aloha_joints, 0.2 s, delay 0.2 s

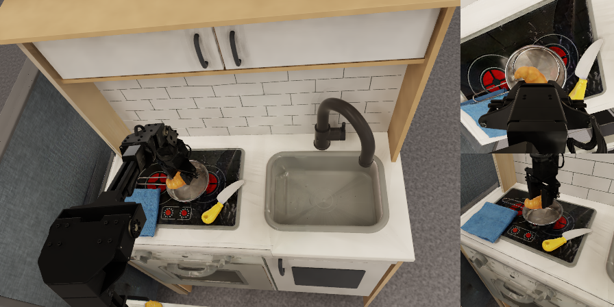R joints 7 14 15 1 62 25, 324 40 133, 0 1 -100, -33 -94 -1, 31. Camera 1 -237 808, 48 23 -85, 13 -97 -19
[0.129, 0.238, 0.255, 0.021, 1.074, 0.434, 0.56]

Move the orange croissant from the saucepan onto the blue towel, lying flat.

[0.319, 0.167, 0.364, 0.014, 1.046, 0.738, 0.30]
